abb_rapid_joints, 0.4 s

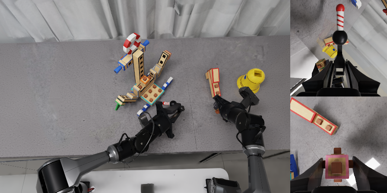R joints -9 67 -53 12 48 35, 302 -313 93, 53 2 -85, -64 -65 -41, 53. L joints -63 94 -64 -70 -19 -70, 286 -129 135, 67 -68 -31, 65 31 69, 20. Camera -6 -8 888, 42 1 -91, -2 -100 -2
T_ROB_R: MoveAbsJ [-9.1,67.1,-52.7,11.6,48.1,34.7], vmax, fine, tool0;
T_ROB_R: g_MoveTo 53.3;
T_ROB_L: MoveAbsJ [-62.7,93.9,-63.6,-70.0,-18.5,-70.3], vmax, fine, tool0;
T_ROB_L: g_MoveTo 20.0;

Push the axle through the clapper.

T_ROB_R: MoveAbsJ [-0.9,71.0,-58.6,17.6,43.0,45.6], vmax, fine, tool0;
T_ROB_R: g_MoveTo 12.8;
T_ROB_L: MoveAbsJ [-65.1,100.3,-70.2,-66.6,-26.3,-76.4], vmax, fine, tool0;
T_ROB_L: g_MoveTo 0.0;
